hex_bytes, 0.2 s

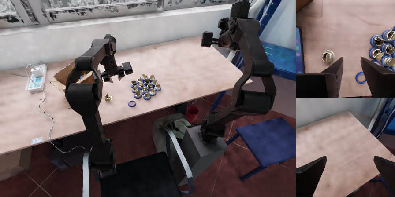R 334 388 653, 11 66 74, 99 2 -17, 86. L -171 545 574, -1 97 26, 94 -8 33, 30. Camera 658, 0 77 64, 100 0 0

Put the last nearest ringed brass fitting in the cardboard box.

8008008008008008000006C7A5381F7287ECA31A5A
